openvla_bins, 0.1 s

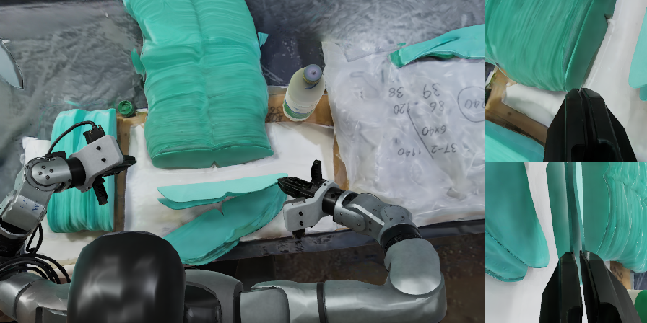R 77 40 827, -71 -25 66, -10 -89 -45, 3. L -205 0 799, 63 -16 76, 40 91 -14, 0. Camera 909, 0 -14 -99

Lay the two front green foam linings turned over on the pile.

128 135 129 140 126 127 0 128 128 128 128 128 128 0
